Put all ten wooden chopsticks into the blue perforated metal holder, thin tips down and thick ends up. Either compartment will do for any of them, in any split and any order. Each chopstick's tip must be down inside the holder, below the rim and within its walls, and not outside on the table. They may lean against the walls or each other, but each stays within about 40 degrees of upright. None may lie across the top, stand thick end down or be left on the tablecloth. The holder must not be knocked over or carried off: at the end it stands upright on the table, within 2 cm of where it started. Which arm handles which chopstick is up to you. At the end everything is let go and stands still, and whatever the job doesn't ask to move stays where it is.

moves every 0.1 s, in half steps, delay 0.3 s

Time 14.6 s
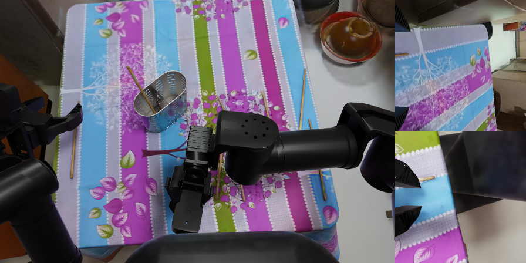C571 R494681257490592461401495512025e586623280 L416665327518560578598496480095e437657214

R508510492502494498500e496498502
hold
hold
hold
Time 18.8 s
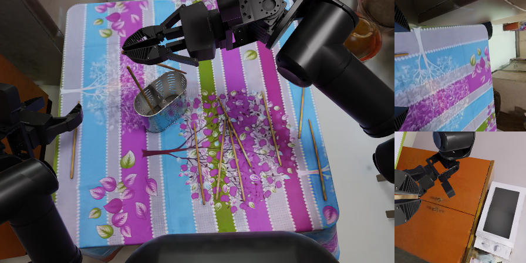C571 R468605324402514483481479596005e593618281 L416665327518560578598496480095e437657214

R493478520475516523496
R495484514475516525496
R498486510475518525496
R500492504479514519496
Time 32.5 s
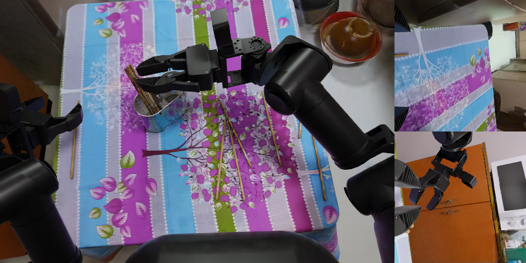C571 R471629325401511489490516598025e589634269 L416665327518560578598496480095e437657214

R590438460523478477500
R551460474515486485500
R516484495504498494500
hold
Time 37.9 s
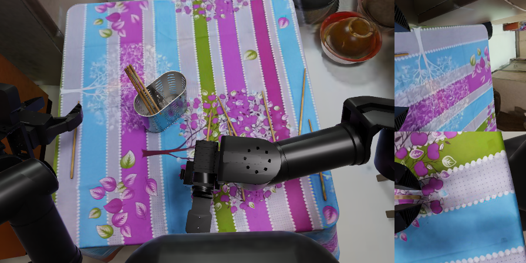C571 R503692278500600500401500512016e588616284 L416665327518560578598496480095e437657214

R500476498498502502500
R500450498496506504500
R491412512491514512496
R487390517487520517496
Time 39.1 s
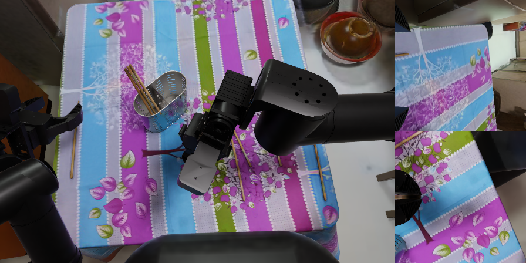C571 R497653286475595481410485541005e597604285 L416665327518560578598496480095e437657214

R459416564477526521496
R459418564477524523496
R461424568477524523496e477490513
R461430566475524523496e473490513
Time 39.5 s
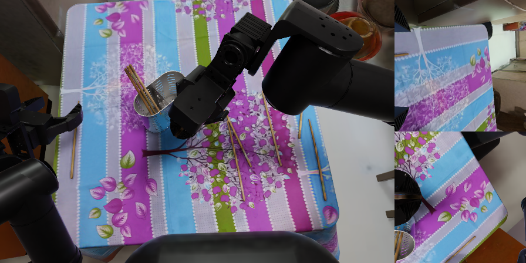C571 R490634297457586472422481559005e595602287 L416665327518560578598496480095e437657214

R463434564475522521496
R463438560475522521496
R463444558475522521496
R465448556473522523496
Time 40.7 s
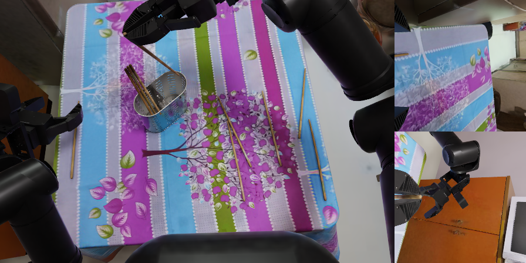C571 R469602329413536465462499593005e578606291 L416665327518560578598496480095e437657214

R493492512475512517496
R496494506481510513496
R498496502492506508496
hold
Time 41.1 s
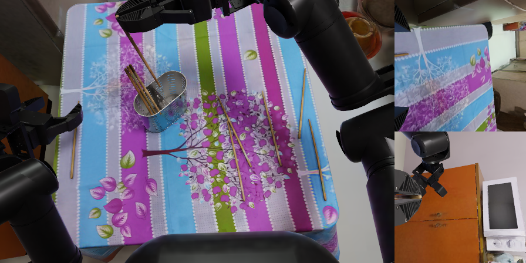C571 R467598333406515470472513595005e576613289 L416665327518560578598496480095e437657214

R498496498
R498496500
R498496500
hold
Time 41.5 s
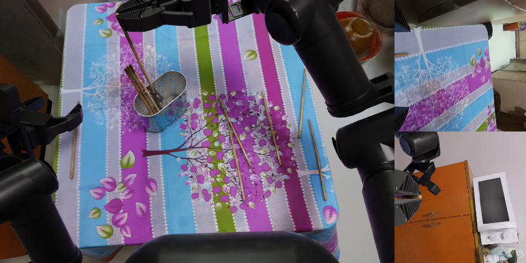C571 R467598334404509473474517595005e575617287 L416665327518560578598496480095e437657214

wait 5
R504530494
R508558490
R512582491
R512580491
R513578489
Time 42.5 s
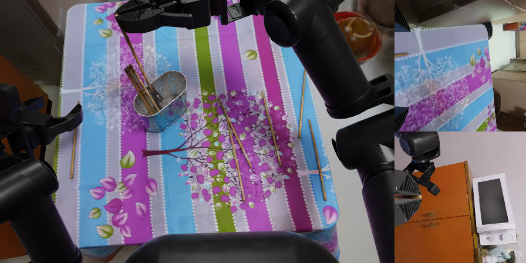C571 R466600333404508473474516595005e576618286 L416665327518560578598496480095e437657214

R510554492
R510554492
R510564492
R512578493
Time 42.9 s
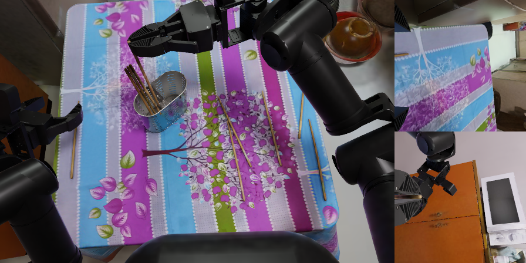C571 R468615331404508473474517595005e578625281 L416665327518560578598496480095e437657214

R510566494
R510556494
R508534496498500500522
R506518500498500498522
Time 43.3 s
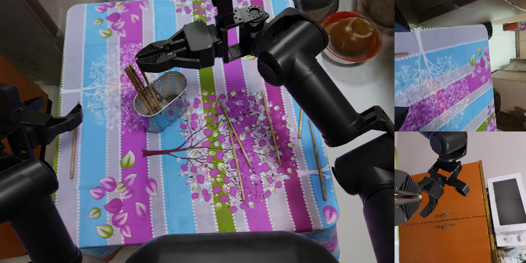C571 R470626329404508472474516595005e579629278 L416665327518560578598496480095e437657214

R504506502500500498518e508494502
R504504502500500498507
R543480514
R581454526
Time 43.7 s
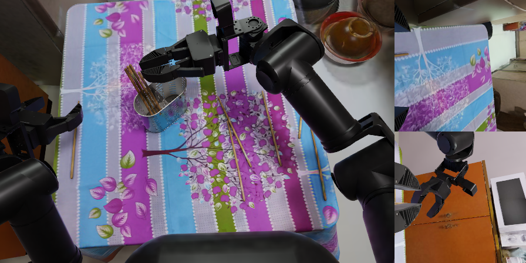C571 R470631328404508472474517595021e580631276 L416665327518560578598496480095e437657214

R601436523512500497500
R600436507522496493500
R598438493531492487500
R599438487537492486500
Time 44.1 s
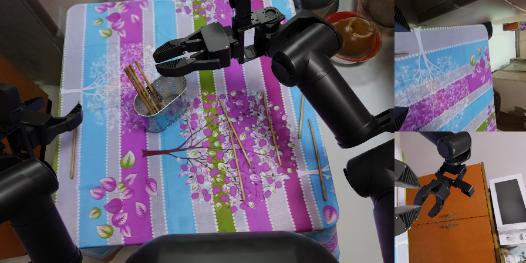C571 R481626331405509472474517595024e587627277 L416665327518560578598496480095e437657214

R556460491522494491500
R518486497508498496500
hold
hold
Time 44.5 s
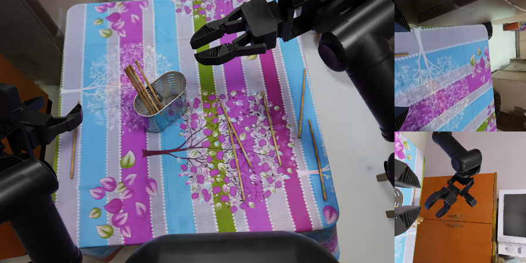C571 R499614330407522470470500595024e599619276 L416665327518560578598496480095e437657214

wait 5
R500502500e502500498
R500512498508500496500e504500498
R500528494516498491500e506500496
R501542488525494485500e508502494
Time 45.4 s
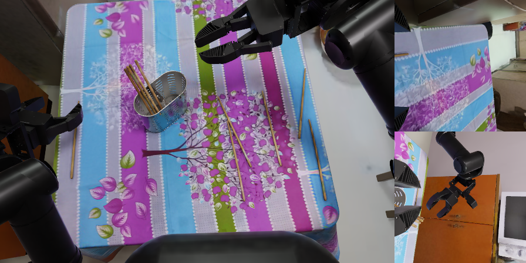C571 R500614329408524470469499595024e601618276 L416665327518560578598496480095e437657214

R501556482531492483500e508502492
R501564476537488480500e513502489
R505576470541484476500e513502489
R508580462545478474500e513502489
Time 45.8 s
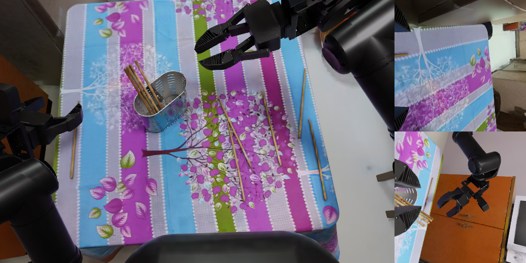C571 R500620328410535473466487593024e602618275 L416665327518560578598496480095e437657214

R514590457547472470500e515502487
R518594451550468468500e517502485
R525598445552462468500e519502483
R533598439550458468500e519502481
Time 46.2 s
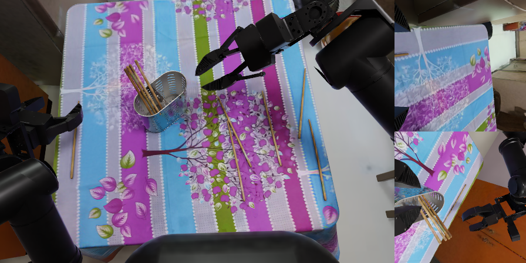C571 R502635323422558477451466580024e605618272 L416665327518560578598496480095e437657214

R539598440546456466500e519500483
R547596440544452466500e519500483
R553592440542450466500e517500483
R559586443538452468500e519500481
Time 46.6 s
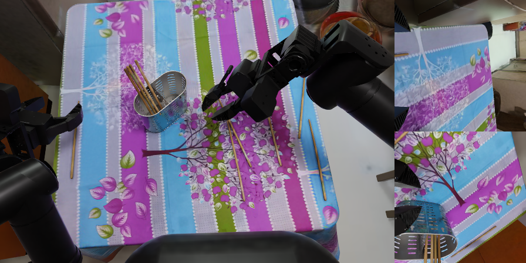C571 R508655313444582486424456548024e608618269 L416665327518560578598496480095e437657214

R559578447534452468500e517500483
R560568455531454469500e515498485
R558558461527458471500e515498485
R554550466523462475500e513498487
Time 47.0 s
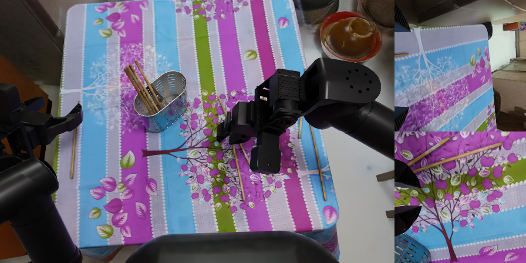C571 R519673302469595498405469505024e612618266 L416665327518560578598496480095e437657214

R547540472519466479500e511500488
R539530480513474483500e508500490
R529520485509482486500e504500494
R516512491506490492500e504500496
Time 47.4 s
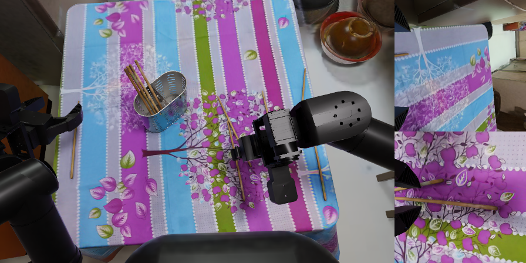C571 R531685296487599511404490473024e615618263 L416665327518560578598496480095e437657214

R506506494e502500498
hold
hold
hold
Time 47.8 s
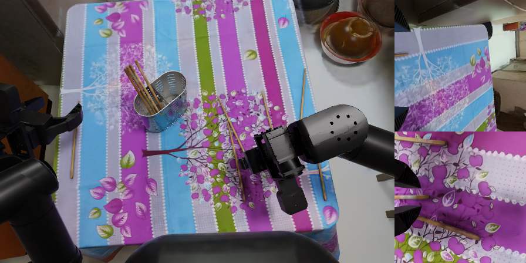C571 R536688293493598516408500462024e616618262 L416665327518560578598496480095e437657214

hold
R502510498500500500493
R502520498500500500493
R502520496498500500494
R500514498
R498508500500500500481
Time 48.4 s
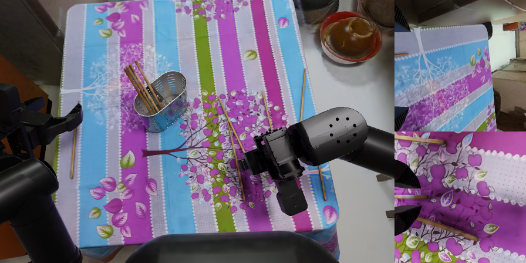C571 R536689293493598517408500461022e616618261 L416665327518560578598496480095e437657214

R498504500500500500482
R498502500500500500488
hold
R494482502494504502500
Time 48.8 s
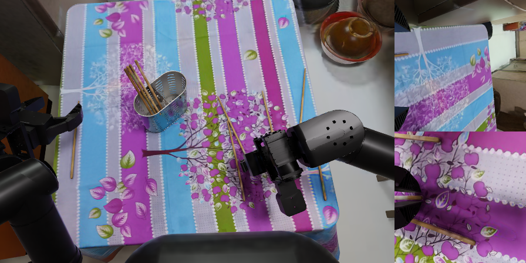C571 R536692293493598516408500461008e616619261 L416665327518560578598496480095e437657214

R490462506490510504500
R481438525484518507496
R470426533477524511496
R464422544477526511496
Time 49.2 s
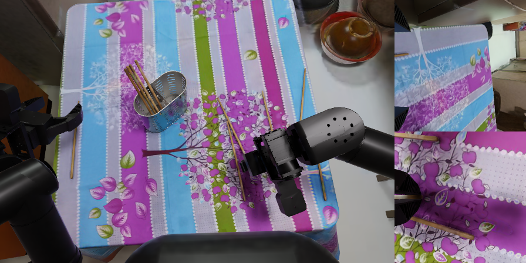C571 R536690292493599513407498463005e615618262 L416665327518560578598496480095e437657214

R460422546477526511496
R454420550477526511496
R454420552477526511496e470464551
R450420552475526511496e468458551
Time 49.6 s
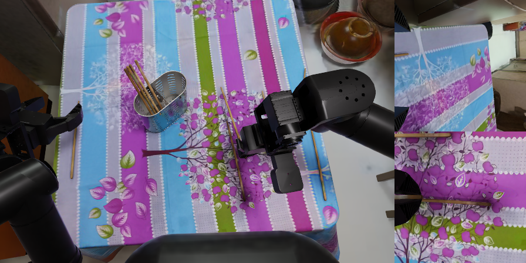C571 R529676297487599497403486480005e612615268 L416665327518560578598496480095e437657214

R452420552476526509496
R450422550476526509496
R450422552476526509496
R448422552475526511496e462454540
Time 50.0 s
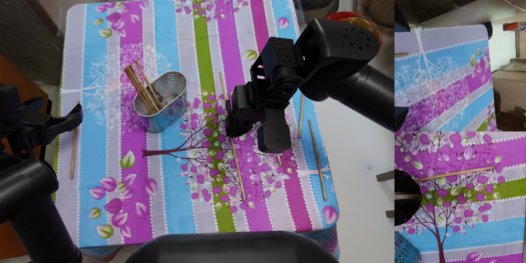C571 R520660306477596482403477502005e605610277 L416665327518560578598496480095e437657214

R446424552475526511496e464448538
R451428554476526509496
R450428548474526509496
R452430546473526511496
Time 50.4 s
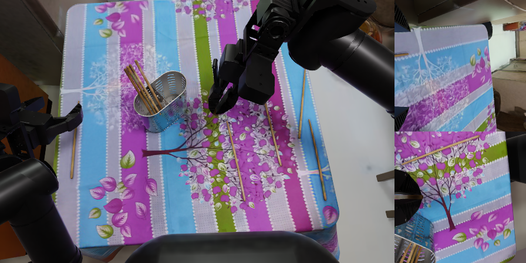C571 R509644315466589469407472524005e597604285 L416665327518560578598496480095e437657214

R450428546475526511496e461460524
R452434544475526511496e465458520
R456436544476526509496
R458442540473524511496
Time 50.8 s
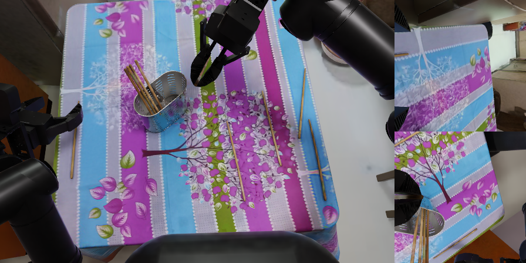C571 R498630323453579460416473546005e588599290 L416665327518560578598496480095e437657214

R458442538473524511496
R460446536473526511496
R460446534473526511496
R467450530473524511496e484478505
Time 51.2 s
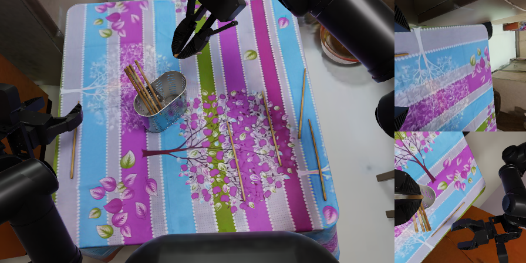C571 R489618331440567456427478565005e581593294 L416665327518560578598496480095e437657214

R467454526473524513496e490480504
R475464525474526509496
R475468521474524509496
R477468515473524511496
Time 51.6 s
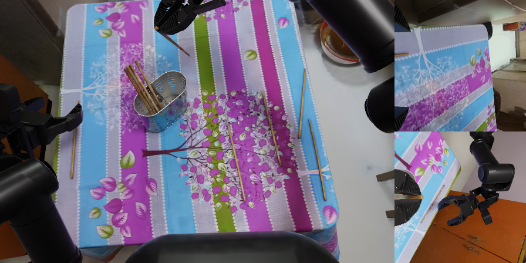C571 R482608338427553456442488581005e576590295 L416665327518560578598496480095e437657214

R479472511473524513496
R488480507473522511496
R490482508473522511496
R494486504478520509496
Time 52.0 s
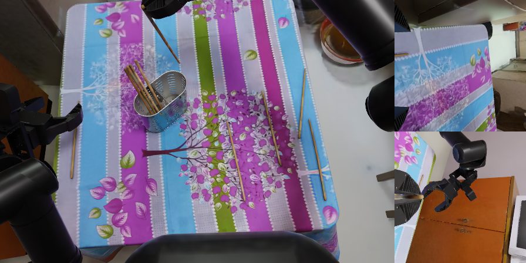C571 R477602342416539462459501591005e577590295 L416665327518560578598496480095e437657214

R498492498484514507496
R500494498492506506496
R500498498
hold
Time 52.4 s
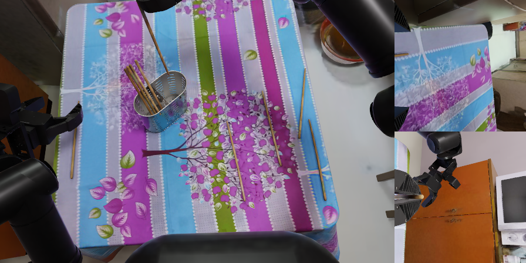C571 R474599344409528469473515595005e580593294 L416665327518560578598496480095e437657214

R502496500
R502494500
R500494500
hold
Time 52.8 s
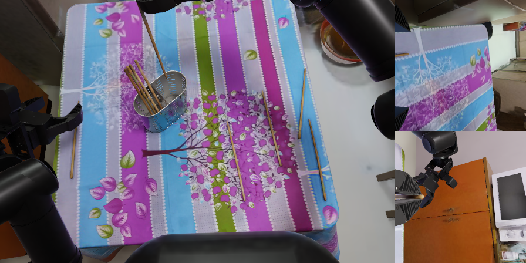C571 R474599343408526470474517595005e581594293 L416665327518560578598496480095e437657214

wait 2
R502522496
R506544494
R510568492
R510576490
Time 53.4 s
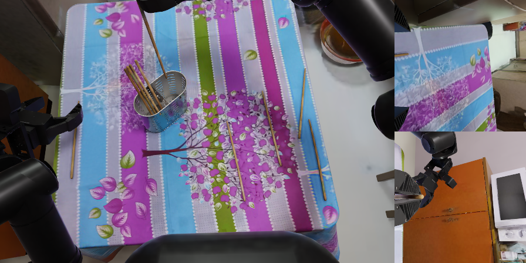C571 R475599343408525470474517595005e582595293 L416665327518560578598496480095e437657214

R508564490
R508564490
R508568490
R508564490
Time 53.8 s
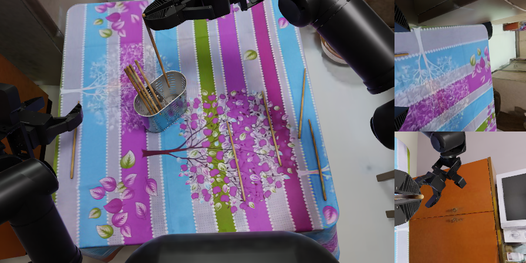C571 R476610342408525470474517595005e584601291 L416665327518560578598496480095e437657214

R508564490
R510570490
R508556492
R508540496
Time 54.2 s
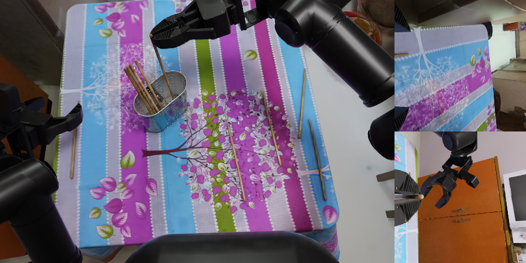C571 R477622340408525470474517595005e585606289 L416665327518560578598496480095e437657214

R506532496
R506530496498502498522
R504518498498502498522
R502506500500500498518
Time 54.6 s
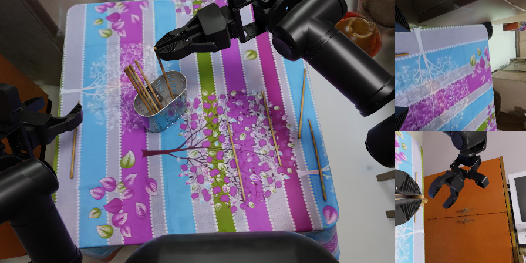C571 R478630338408525470474516595005e586610287 L416665327518560578598496480095e437657214

R502504500500500498507
R539480512
R577454524
R599438519508496494500
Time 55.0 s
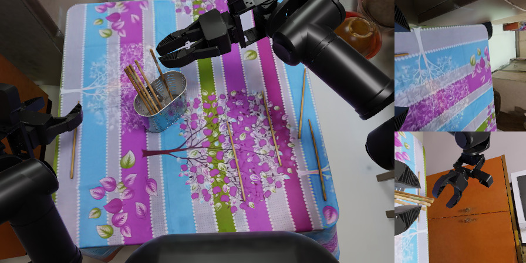C571 R479633338408525471474517595024e587611286 L416665327518560578598496480095e437657214

R596436498517488489500
R593438478521482481500
R592438468523480475500
R553464478515488485500
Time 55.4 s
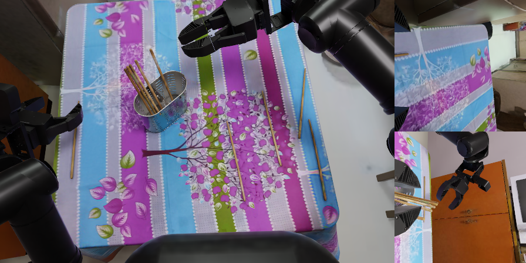C571 R494625340410529469472515595024e594605286 L416665327518560578598496480095e437657214

R516486495506498496500
R500506498
R500504498
R500502500
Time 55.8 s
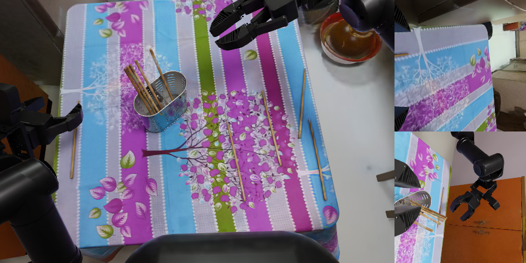C571 R508615336417543465464507593024e603596284 L416665327518560578598496480095e437657214

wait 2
R502508498500498498500e500500500
R502522490504496492500e500502498
R503542482511492488500e502508496
R501562468513486485500e506512492
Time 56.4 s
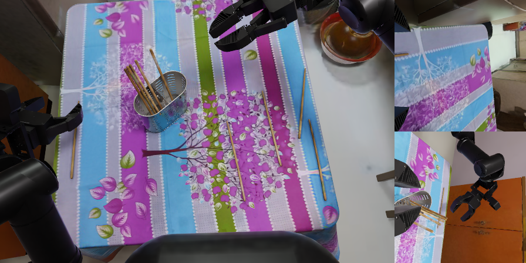C571 R508616336417543464464507593024e603596284 L416665327518560578598496480095e437657214

R506584456517482479500e508516490
R510598446521476475500e511520488
R515604437523472473500e513522485
R519610427525468473500e513524483
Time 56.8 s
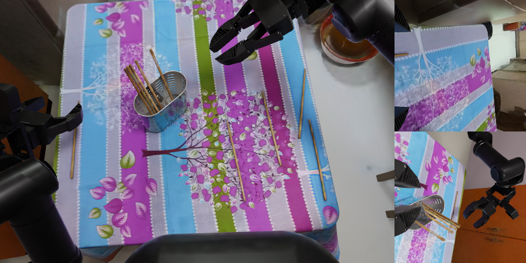C571 R509626332424554463458504591024e604598283 L416665327518560578598496480095e437657214

R526612419527462473500e515526481
R530614413529456473500e515526479
R532608409529454473500e515526479
R534600405529452475500e515526477
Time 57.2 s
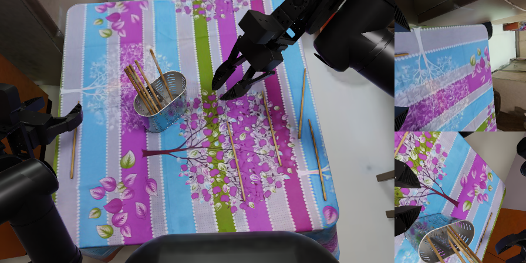C571 R513648320445574462441497581024e606602280 L416665327518560578598496480095e437657214

R536590406529448479500e515524475
R534580405527448481500e515524475
R532568409527448485500e515522475
R528558413525448489500e515520475
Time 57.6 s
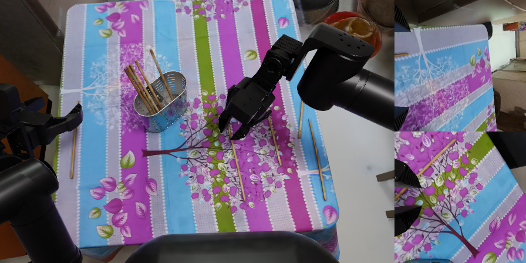C571 R520669303473591468417495556024e609607275 L416665327518560578598496480095e437657214

R526548419522452491500e515518475
R521536425520456493500e513516477
R517526433520460495500e513514479
R513518443518464497500e511512480
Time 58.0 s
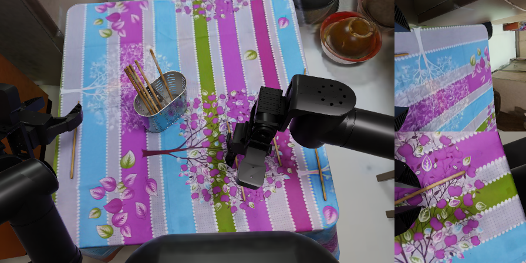C571 R527683287493598481402497522024e612611270 L416665327518560578598496480095e437657214

R508512448514470499500e509510482
R506508458512476501500e507508486
R503504470508482500500e504506490
R501500482504490500500e502504496
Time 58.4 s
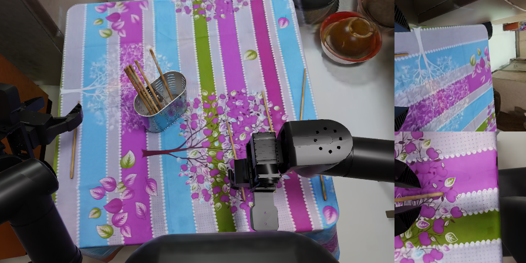C571 R531688276500600495400499495024e614614266 L416665327518560578598496480095e437657214

R498500492e500502498
hold
hold
hold
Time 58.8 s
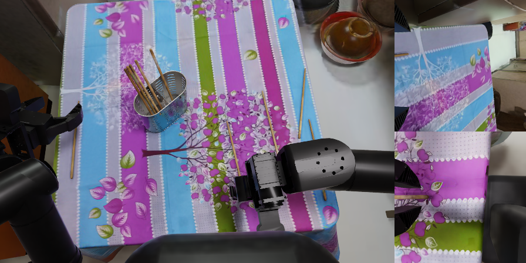C571 R531689271500600500401500484024e615615264 L416665327518560578598496480095e437657214

hold
R500506494500498500493
R503514488500498500493
R501516488500498500494
R500516494
R500510500498500500481
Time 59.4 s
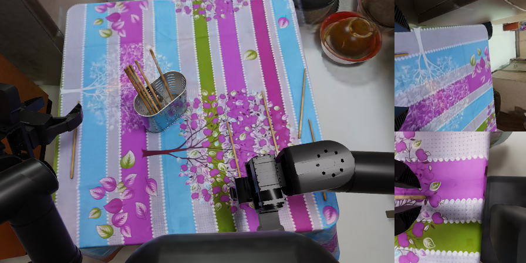C571 R531690270500600500401500484022e615615264 L416665327518560578598496480095e437657214

R500506500498500500482
R498502500500500500488
hold
R496476504498504504500e506480510
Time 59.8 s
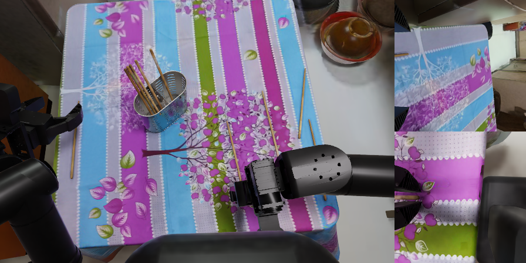C571 R532692269500600500401500483008e615616263 L416665327518560578598496480095e437657214

R494450506496506506500e509468512
R487416527492516510496
R476398537485524515496
R467394559487528517496
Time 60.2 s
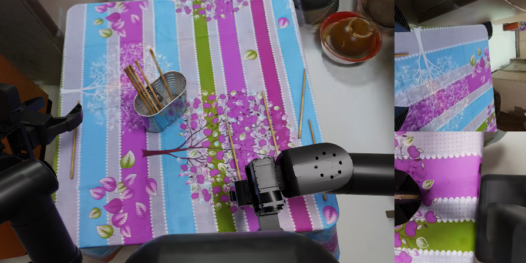C571 R531689268499600498401499485005e616614264 L416665327518560578598496480095e437657214

R461400562485528517496
R457406570483528517496
R453408574481528519496
R450410576481528517496
